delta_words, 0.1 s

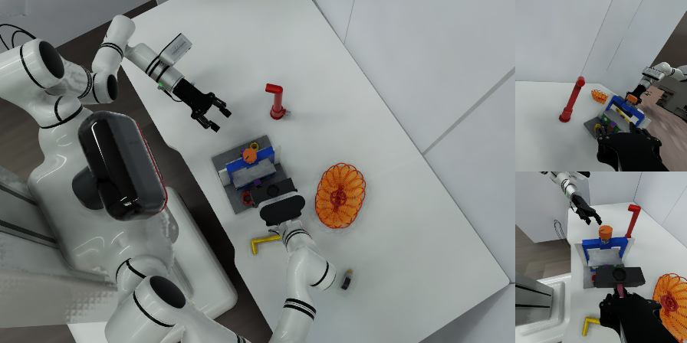R 41 1242 254, -19 82 55, 94 0 33, 12. L -106 1221 479, 77 29 -57, -43 -42 -80, 55. Camera 1347, -1 96 27, 100 1 0

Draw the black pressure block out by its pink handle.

R right 15 near 19 cw 3 close 12
